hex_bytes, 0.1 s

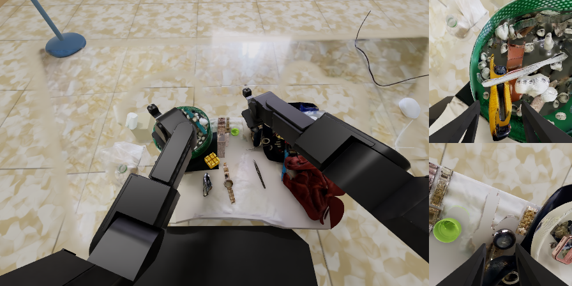R 153 613 445, 1 96 27, 92 -12 38, 35. L -150 565 336, -22 95 24, 74 0 68, 49. Base. Camera 666, 0 87 50, 100 0 0

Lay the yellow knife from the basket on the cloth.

7FD80D8007F88007FEA358008008008008008007F5800800800
